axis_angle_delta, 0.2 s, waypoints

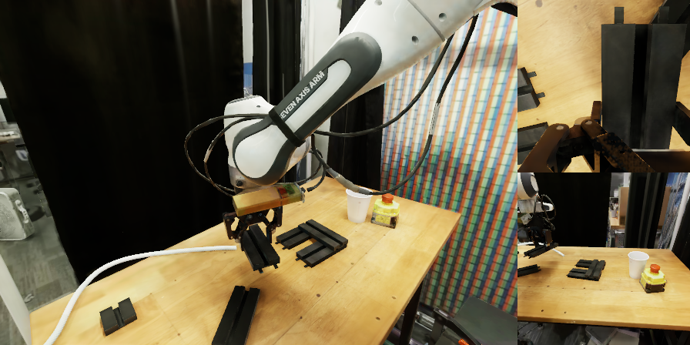R 531 213 114, 0 -3 -100, 25 97 -3, 64. Camera 85 488 494, 78 -51 -35, -56 -83 -4

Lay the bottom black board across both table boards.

position: 1.4 -7.5 -0.3; rotation: 0.52 0.06 0.85 3.4; gripper: 2.4
